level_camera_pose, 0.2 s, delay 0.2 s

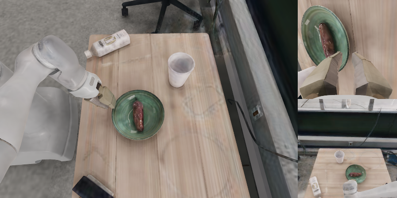R -136 639 299, 51 86 -8, -85 51 11, 41. Camera 712, 1 89 45, 100 -1 0
R466660325551586492415551511041

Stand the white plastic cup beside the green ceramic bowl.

R486646339538593496407538504042
